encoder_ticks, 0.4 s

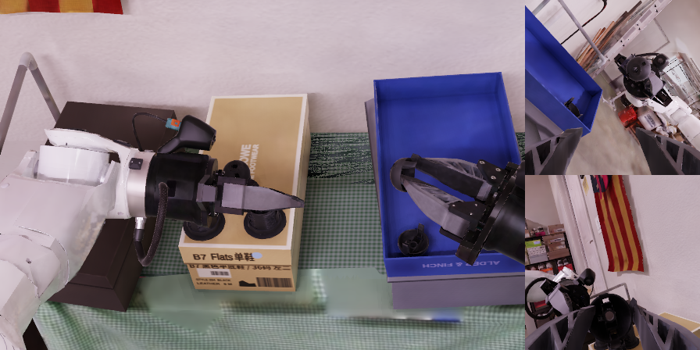R joints -13 -36 2 -95 97 -10 26, 526 -1 273, 43 89 15, 89 -39 -25, 35. L joints -12 -51 41 -49 -113 36 -87, 519 130 234, -3 -99 -15, -60 -10 80, 52. Camera -2 3 957, 61 18 -78, 11 -98 -14
1903,1634,2070,970,3153,1929,2349,35,1907,1469,2510,1494,762,2460,1060,52

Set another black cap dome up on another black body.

1902,1634,2071,970,3153,1928,2349,25,1992,1462,2434,1474,656,2530,1079,53
